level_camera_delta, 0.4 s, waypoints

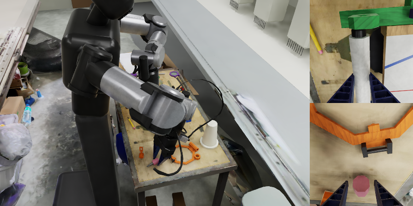R 6 888 741, -26 96 -13, 43 0 -90, 40. L -20 814 972, 4 100 0, 96 -4 27, 23. Camera 905, 0 62 79, 100 0 0

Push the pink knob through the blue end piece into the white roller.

R500501500500500500460 L500500500500500500477
